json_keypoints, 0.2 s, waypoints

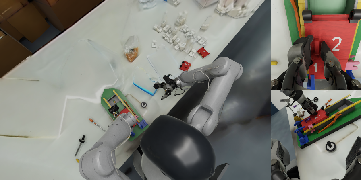R 291 -267 198, 39 91 -12, 82 -40 -40, 119. L 359 15 96, 26 -4 -96, -14 -99 0, 13. Camera 209 44 1186, 20 -22 -95, -74 -68 0
{"right": {"points": [244.4, -377.0, 212.7, 233.6, -239.4, 226.0, 348.2, -295.2, 170.6]}, "left": {"points": [327.2, 19.1, 211.5, 356.6, -1.5, 95.9, 361.0, 30.7, 95.8]}}

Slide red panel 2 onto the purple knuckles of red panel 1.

{"right": {"points": [244.5, -377.0, 212.6, 233.0, -239.1, 226.3, 348.8, -295.4, 170.4]}, "left": {"points": [327.3, 19.2, 211.4, 355.9, -8.0, 95.8, 362.1, 37.4, 95.7]}}
